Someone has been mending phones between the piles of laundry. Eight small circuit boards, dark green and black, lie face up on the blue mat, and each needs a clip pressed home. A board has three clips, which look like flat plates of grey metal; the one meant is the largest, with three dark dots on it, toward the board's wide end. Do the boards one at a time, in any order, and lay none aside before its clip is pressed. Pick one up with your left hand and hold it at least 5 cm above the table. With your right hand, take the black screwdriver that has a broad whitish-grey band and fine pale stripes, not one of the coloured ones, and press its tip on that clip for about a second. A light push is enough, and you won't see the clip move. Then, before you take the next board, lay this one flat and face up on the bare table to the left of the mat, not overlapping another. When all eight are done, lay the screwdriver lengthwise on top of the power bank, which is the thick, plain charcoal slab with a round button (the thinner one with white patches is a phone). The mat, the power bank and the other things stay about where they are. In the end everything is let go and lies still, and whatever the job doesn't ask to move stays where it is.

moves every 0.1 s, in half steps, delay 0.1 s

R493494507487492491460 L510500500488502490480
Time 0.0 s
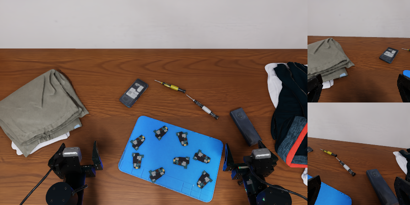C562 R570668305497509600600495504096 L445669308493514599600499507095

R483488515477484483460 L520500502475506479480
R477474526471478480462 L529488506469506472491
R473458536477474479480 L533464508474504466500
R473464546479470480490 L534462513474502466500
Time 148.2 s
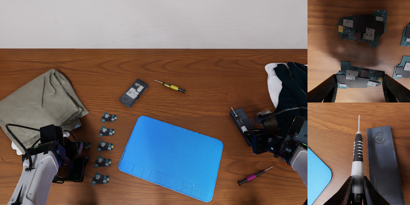C562 R586694322467571562594520527015 L434704290498600502600502498058

R547472531521490477490 L507530483493498495490
R543472531520490479490 L507528483493498495490
R541472530520492481490 L507526483493498495490
R541470530520492481490 L507526483493498495490
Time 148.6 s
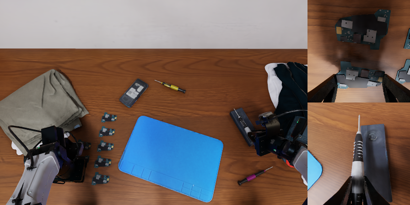C562 R589696322470572563594513531015 L434706290498600502600502498058

R541470530519492483490 L507526483493498495490
R537470529517494485490 L507524483493498495490
R532466533517496487490 L507520483493498495490
R528464534516496489490 L507518483493498495490
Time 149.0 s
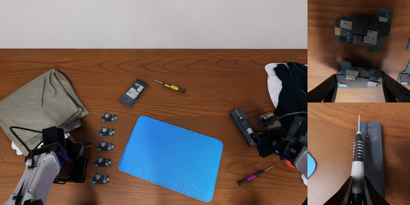C562 R592697322471572563594508534015 L434707290498600502600502498058

R528464534516498491490 L507518483493498495490
R527464532516498491490 L507518483493498495490
R527464532516498493490 L507514487495498495490
R520470524513498494490 L505506495
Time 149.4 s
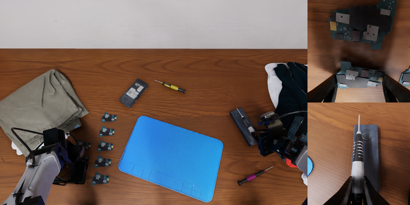C562 R593695324473571565594505534015 L434709289499600499600501498058

R510482514509498498490 L502502498
R499492506
R497496504
R499496504
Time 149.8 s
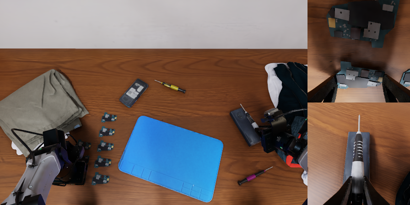C562 R595693326474569567594501535015 L434709288500600499600500499058

hold
hold
hold
hold
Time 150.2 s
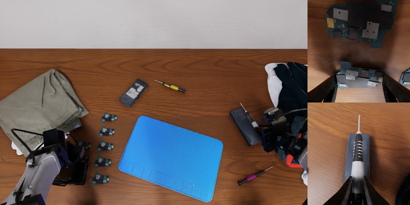C562 R595692326473568568594502535015 L435710288500600499600500499058

hold
R500514500 L500500500500500500517
R498526500500502500490 L500500500500500500517
R495538495498504502490 L500470500500500500511
R488546488493504505490 L500446500
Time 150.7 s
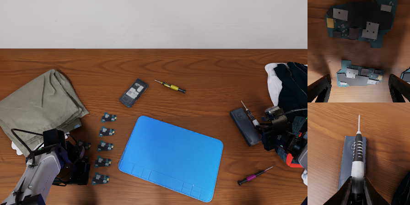C562 R597693329475566571594497535015 L435709287501600497600499499073

R485544481491504506490 L496442511506500503500
R485540483491504506490 L490436533515500505500
R485534485491504504490 L493440525511500504500
R484534487491504504490 L494442523509500504500
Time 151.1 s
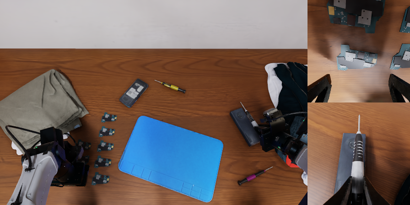C562 R597696328475566571594499534015 L435703286502600495600498499073

R487532485491502504490 L491446525509500504500
R487532485491502504490 L494452523509500504500
R487530485491502502490 L494458521509500504500
R487528485491502502490 L494460519509500504500
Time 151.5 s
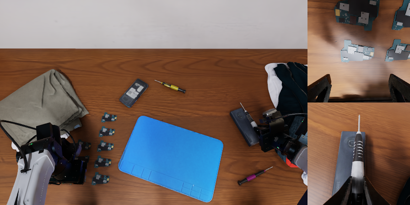C562 R597698329475566571594499534015 L435697286501600496600499499073

R487528483491502502490 L495460517509500504500
R487528483491502502490 L494460519509500504500
R485528483491502504490 L494460519509500504500
R485526485491502504490 L494468519509500504500
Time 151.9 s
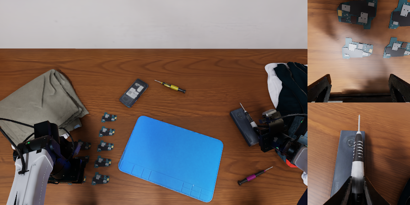C562 R597699329475566571594499534015 L435694286501600496600499499073

R485524485491502502490 L495474517509500504500
R485522485491502502490 L495478515507500503500
R485522483491502502490 L495478515507500503500
R485522483491502502490 L495478515507500503500
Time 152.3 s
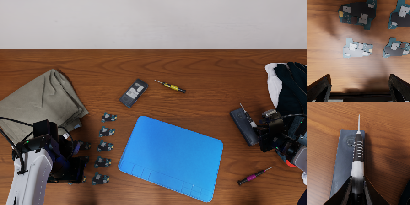C562 R597699329475566571594499533015 L435694287501600496600499499073

R485522483491502502490 L495478515507500503500
R488516488493502503490 L495482513507500503500
R495508495 L497490507
L500496502
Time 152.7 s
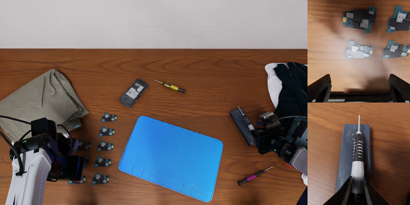C562 R595702327475568569595501533015 L434691289500600499600500499073

hold
R498500500500500500536
R498500500500498500536
R498496500500498500525
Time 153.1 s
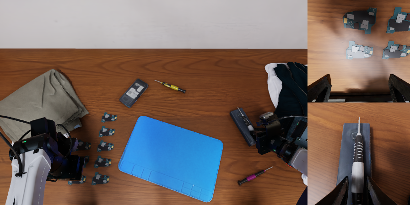C562 R595702327475568569595502532036 L434691289500600500600500499073

R500492500
R500482500
R500472500
R505446505
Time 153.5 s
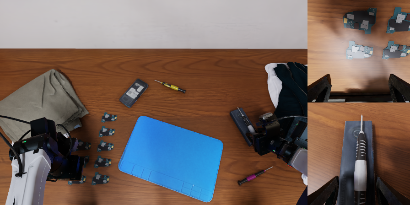C562 R594703326474570567595504532049 L434691289500600500600500499073

R510420512507500493500
R516388511512500492500
R522372504514500492500
R521400506514498490500
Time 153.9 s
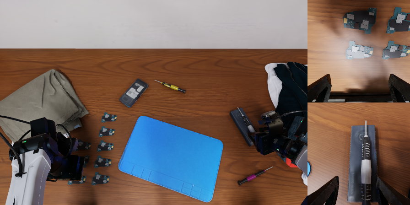C562 R593694324473571565594507532049 L434691289500600500600500499073

R520434512514498490500
R515466509509498494500
R511474506509498498500
R513472507509498496500
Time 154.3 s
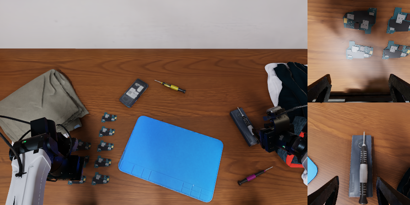C562 R594687324474570566594504533049 L434691289500600500600500499073

R513472507509500498500
R509474508507500497500
R505480505507498497500
R502488502
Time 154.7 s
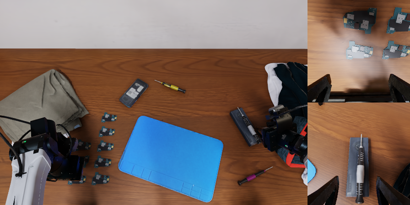C562 R595685325475569568594502533049 L434691289500600500600500499073

R500496500
hold
hold
hold
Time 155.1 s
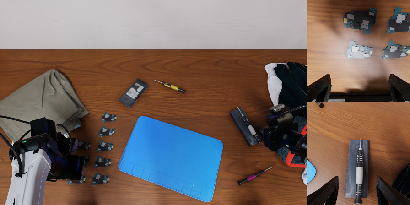C562 R595684325474568569594501534049 L434691289500600500600500499073

hold
hold
hold
hold
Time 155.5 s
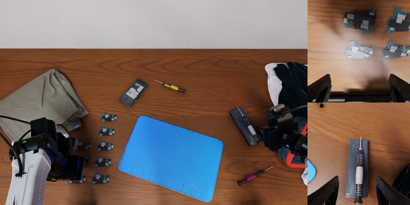C562 R595684325474568569594501534049 L434691289500600500600500499073

hold
hold
hold
hold
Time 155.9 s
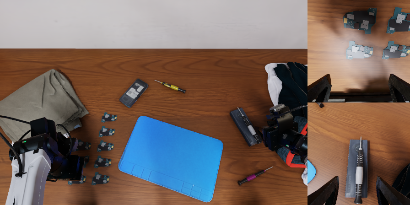C562 R595684325474568569594501534049 L434691289500600500600500499073

hold
hold
hold
hold
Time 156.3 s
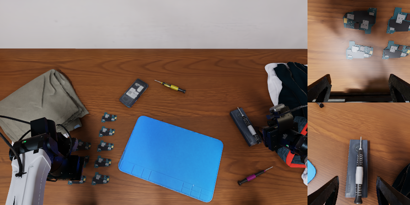C562 R595684325474568569594501534049 L434691289500600500600500499073

done
